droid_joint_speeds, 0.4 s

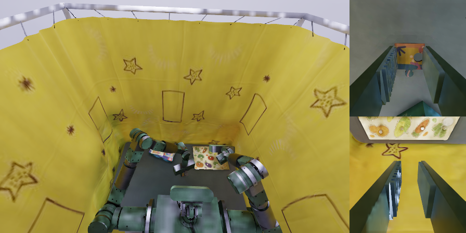R joints 68 120 -75 -118 0 4 32, 485 -260 229, 64 0 -77, 0 100 -1, 18. L joints -49 111 48 -96 21 -43 -86, 335 -10 70, 1 0 -100, -43 90 0, 27. Camera -117 74 1147, 70 0 -71, 2 -100 3

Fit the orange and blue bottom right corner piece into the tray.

[0.00, 0.00, 0.00, 0.00, 0.00, 0.00, 0.00, 0.80, 0.31, -0.59, 0.15, 0.19, 0.48, -0.28, 0.92, 0.75]
